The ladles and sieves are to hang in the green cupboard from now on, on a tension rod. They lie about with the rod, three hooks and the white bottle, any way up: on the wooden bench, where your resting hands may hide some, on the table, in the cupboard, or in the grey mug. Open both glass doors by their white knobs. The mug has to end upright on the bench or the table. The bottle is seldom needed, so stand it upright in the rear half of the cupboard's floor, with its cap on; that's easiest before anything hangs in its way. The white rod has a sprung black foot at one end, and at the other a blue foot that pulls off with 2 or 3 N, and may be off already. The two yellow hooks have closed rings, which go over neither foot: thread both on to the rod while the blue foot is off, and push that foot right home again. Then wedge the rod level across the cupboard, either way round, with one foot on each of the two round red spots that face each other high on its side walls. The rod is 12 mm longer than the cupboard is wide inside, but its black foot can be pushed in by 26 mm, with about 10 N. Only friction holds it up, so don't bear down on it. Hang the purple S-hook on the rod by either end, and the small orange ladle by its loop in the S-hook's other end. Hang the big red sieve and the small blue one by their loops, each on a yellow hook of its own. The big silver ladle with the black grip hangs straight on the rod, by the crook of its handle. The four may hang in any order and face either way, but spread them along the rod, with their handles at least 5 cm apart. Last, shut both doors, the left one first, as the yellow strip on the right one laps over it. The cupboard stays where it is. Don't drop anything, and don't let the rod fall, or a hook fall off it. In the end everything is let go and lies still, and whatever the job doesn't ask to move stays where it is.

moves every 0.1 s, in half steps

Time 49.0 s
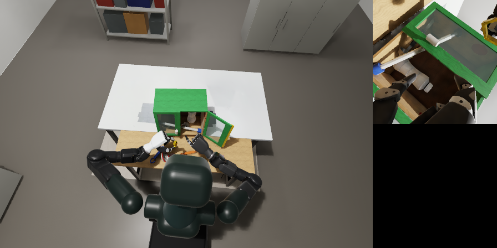C561 R515765373449532580439421493059e606778308 L494759359596528493527423558031e390746330

R495488464480484528500 L515492485497502492490
R493488464482484528494 L502496498
R493484466482484528494 L498496502
R493486468480484528495 L498496502
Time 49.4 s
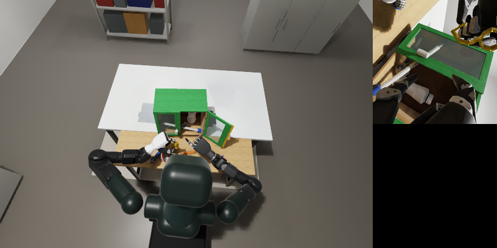C561 R513763366434531568458409500052e606782303 L495759358596526492526423558031e391748331

R493486468482484528500 L498498502
R493486470482486528500
R494488474480486528500
R494488476481484530495
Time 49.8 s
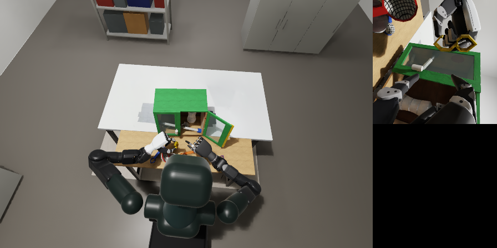C561 R512760360421524556477403509048e605784300 L495759358596526493525423558031e391748331

R494486476481484530495
R494490482480486528500
R492490483480486528500
R491490485481486530500
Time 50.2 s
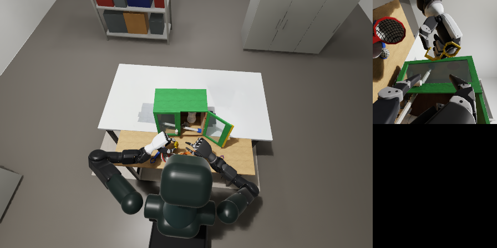C561 R510758357411515544495403523045e602788298 L495758358596526493525423558031e391748331

R491488487481486530500
R489490489480486528500
R487488489481486530500
R483486491481484530500
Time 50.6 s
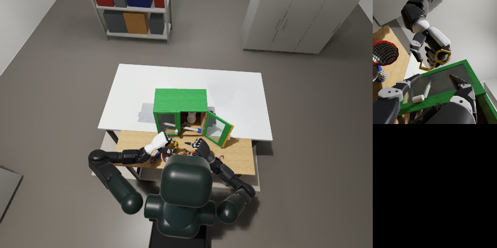C561 R508756355406502534512408538045e598792297 L495758358596525493525423558031e391748331

R481486492481484530500
R481486494484486526500
R483488491490488521500
R485488493492490519500
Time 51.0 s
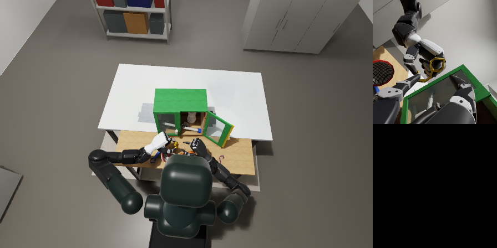C561 R505753354404490526522416549045e592795297 L495758358596525493525423558031e391748331

R490492495493494513500
R490492495495494510500
R490490495495492512500e493498513
R490488495495492514500e493496515
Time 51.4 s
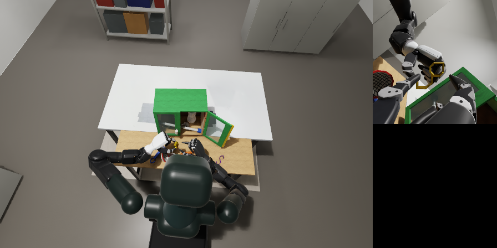C561 R503753353404484523527420554045e590796298 L495758358596525493525423558031e391748331

R494492497499494506500
R498490498
R500494498
R502494498
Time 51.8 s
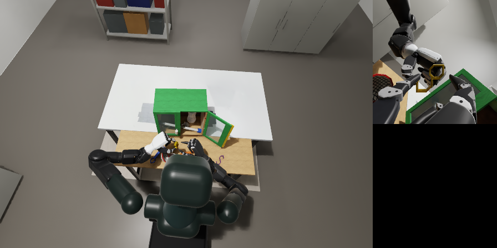C561 R502752353404482521527422556045e590796299 L495758358596525493525423558031e391748331

R502496498
R502494500
R502496500
hold
hold
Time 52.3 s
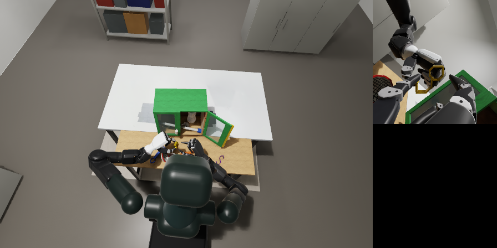C561 R502752353404481520527421556045e589795299 L495758358596525493525423558031e391748331

hold
R495500507500498502500
R491500511500496502500
R485496515498494502500
R483494514500494502500
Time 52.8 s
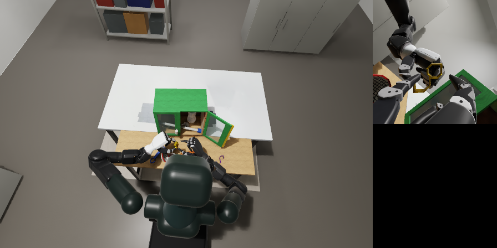C561 R501752355404480519527422557045e589795301 L495758358596525493525423558031e391748331

R485494509e498486528
R484496505e500486524
R484494503500498500500
R488496505
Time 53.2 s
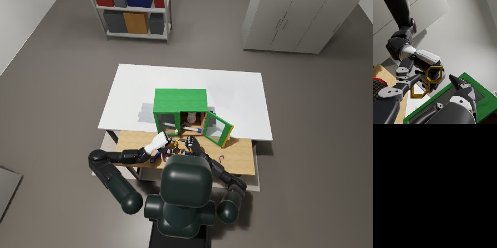C561 R498751356403480516526422557045e587793305 L495758358596525493525423558031e391748331

R488498505
R486498503
R490498503500500500460
R494500501500500500460e503494510
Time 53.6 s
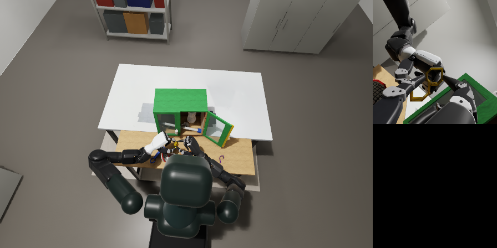C561 R496751356403480515525422557026e586793307 L495758359596525493525423559031e391748331

R498500502500500500479e505494508
R500498502500500500479
R500498500500500500479
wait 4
L500500500500500502529
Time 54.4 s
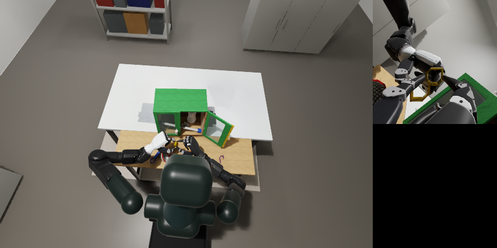C561 R496751356403480515526422557026e587792307 L495758359597525493524423559031e391748331

L500500500500500500529
L500500500500500500517
L500500500500500500505
hold
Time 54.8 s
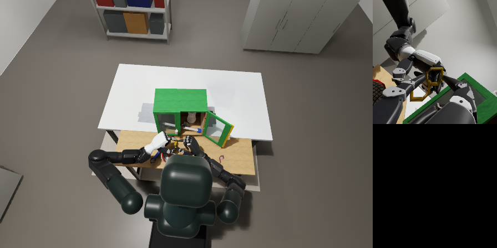C561 R496751357403480516526422557026e587792307 L495758359596525493525423559049e390748330

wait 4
L488496501
L476492502
L452488504
L436484508
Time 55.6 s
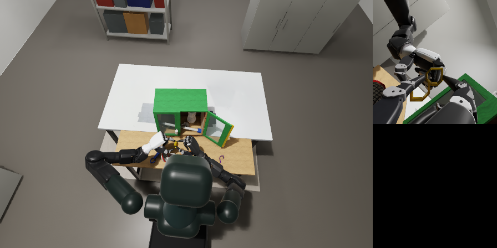C561 R496751356403479515526422557026e588792307 L490757358596525490526423558049e387745328

R516516499497502490490 L429486514494494497505
R534530495494504480490e559474487 L429490516485494491505
R551544491492506473490e582464479 L443504513477496486508
R559554491491506467490 L453514514473496484508
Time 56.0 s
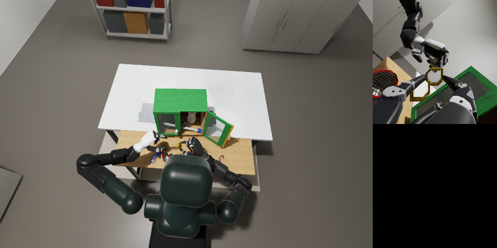C561 R501756355402493518517422560026e596788305 L478755360598516490518429568055e381741321

R546540494494504474490 L471514509481496490505
R546544494492504473490 L474522504479500492510e490518481
R549552490489502469490 L468526501473504486509e482582435
R541540492492502477490 L472526502479502492505
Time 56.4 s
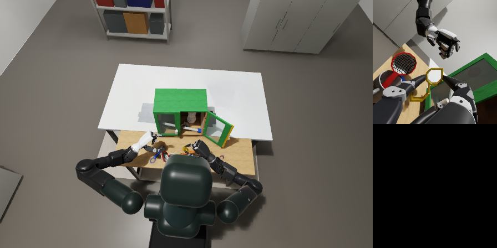C561 R510764354403511520504423564026e608781301 L474757361599509486517437576063e380750314

R541540492492504475490 L455540490477500486514e525708355
R543544488487502471490 L442556481470500483514e566730338
R539538490490502475490 L440554481472498482507
R537534493492502477490 L428564476472490482511
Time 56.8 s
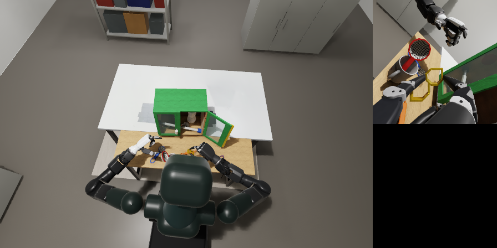C561 R517771352406529519492428569026e616774297 L468764358598502481517447583077e386778295

R535536489492500475490 L429568474473484484511
R537538491492500473490 L443564469475484486506
R543544490489502469490 L465566469473484488500e550552403
R547546488487502465490 L481572468469482489500e550544407
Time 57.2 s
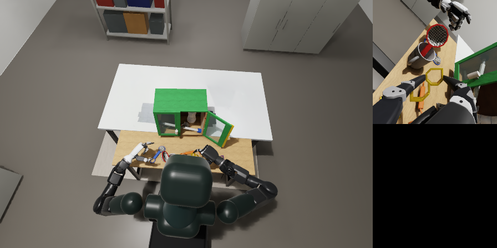C561 R523780349414548516479436574026e621768294 L459776354599491492504461592083e395792276

R533528491492500477490 L494550476477488492500
R535528491492498477490 L514544481475492494500
R541542486487498467490 L531548487469492495500e547528460
R549548488485500461490 L547544490465494491500e555534467
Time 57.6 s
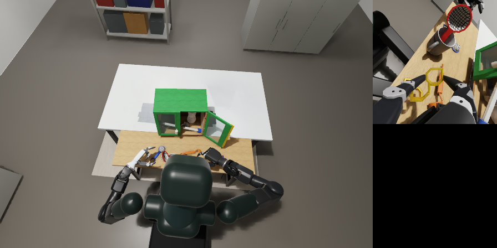C561 R531789347425566510466449579026e626760293 L462786351599486501496480598083e402797267

R549544488487498463490e516466497 L554538493463496489500
R545544490485498465490e510474501 L548526498471498493500
R543546490485500465490 L540518500477500494500
R538542495485500465490 L522508500488500497500
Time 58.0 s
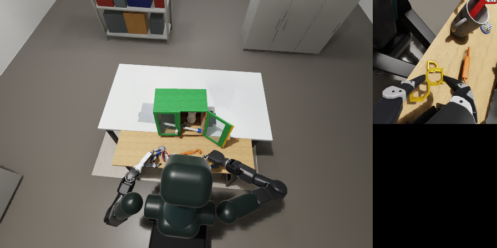C561 R540799344444583500456470584026e627755294 L470792350598483505495501600083e408800265

R534542493483498465490 L508500499
R526540498483500467490
R520536502483500467490
R507518505490498481490
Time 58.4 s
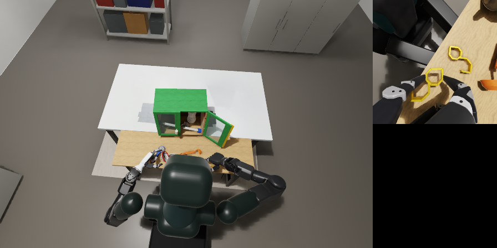C561 R546808341464592487452493587026e626753300 L471792350598482505495501600083e409801265

R497514510497498490490e485518515
R501524506495502492490e487526509
R498530500491502495490
R498522496494500497490
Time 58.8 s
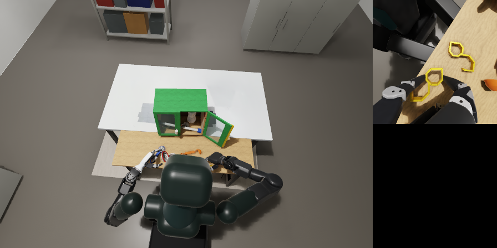C561 R546811342468594484452498587026e624756302 L471792350598482505495501600083e409801265

R498518500
R498518500
R500520498e493526491
R498518498e493530487
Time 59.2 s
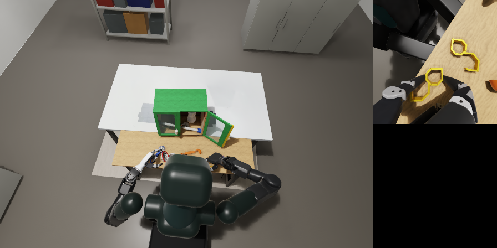C561 R546814343470594484452499588026e623758302 L471792350598482505495501600083e409801265

R498514496
R497516494
R498516496
R498512498
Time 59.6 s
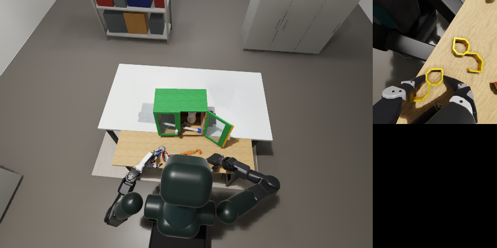C561 R546817342470594483452500588026e622761301 L471792350598482505495501600083e409801265

R498506498e497514494
Re497512494
hold
hold
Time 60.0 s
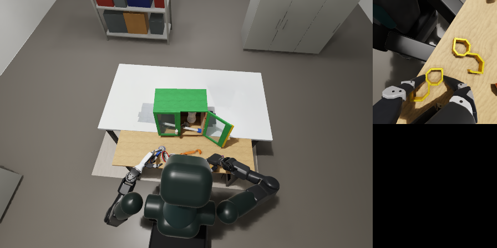C561 R546817342469594483452500588026e622762300 L471792350598482505495501600083e409801265

hold
hold
hold
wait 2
R500500500500500500530 L512500501
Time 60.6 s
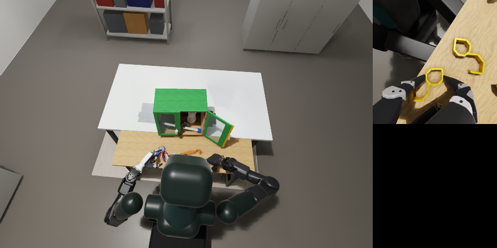C561 R546817342469594483452500587027e622762300 L471792350598482506495502600083e409801265

R500500500500500500530 L522498502
R500500500502500500518 L530496501
R500500500500500500505 L532492501
R504488504e499508492 L526492502
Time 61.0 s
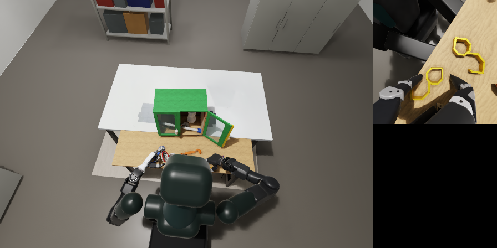C561 R546817342470594483451500587044e622762300 L476791350598482506494502600083e412802266

R511476507e503504492 L520492500
R517464511 L512496501502502498460
R525456510 L506498499502502500460
R523468510 L504498500502502500460
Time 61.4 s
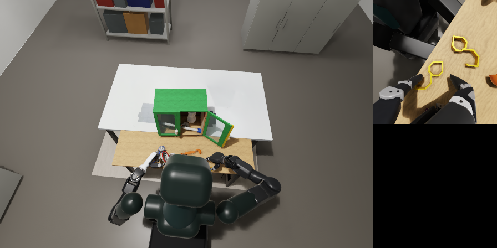C561 R549811344469593482452500588044e623761299 L478791351598482506495502600073e413803266

R521468514 L502498500502502500460
R517466511 L502498500502500500460
R519466512e506488497
R515476511e504498496
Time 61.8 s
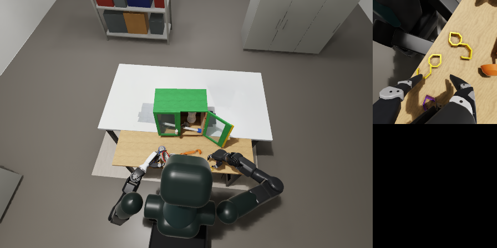C561 R552805346469594484451499587044e625757299 L478791351598482505495501600073e413803266

R504492504
hold
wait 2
L498496498
L496490498
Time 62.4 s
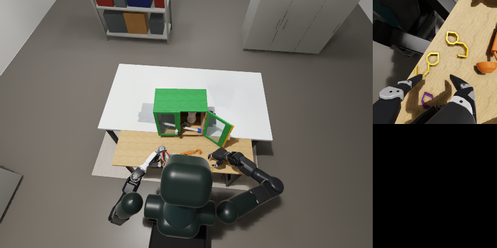C561 R552804347469594484452499588044e625758299 L478790350598482505495501600073e413803267

L494488501
L494486501
L492484501
L492484501e479490508
